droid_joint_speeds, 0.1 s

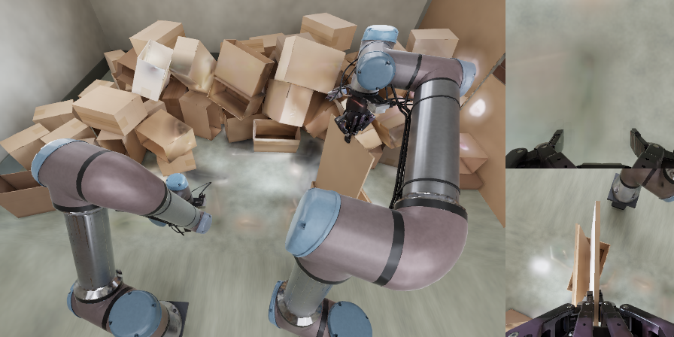R joints 72 -86 71 -70 -93 -35, 498 -322 537, -10 -2 -99, -30 95 1, 7. L joints 72 -65 135 -160 -90 -112, 436 277 42, 0 0 -100, -100 -9 0, 88. Camera -116 -35 1074, 66 3 -75, 5 -100 0

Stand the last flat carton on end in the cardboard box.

[-0.04, -0.13, 0.26, -0.19, 0.02, -0.05, 1.00, 0.00, -0.11, -0.02, 0.13, 0.00, 0.00, 0.00]
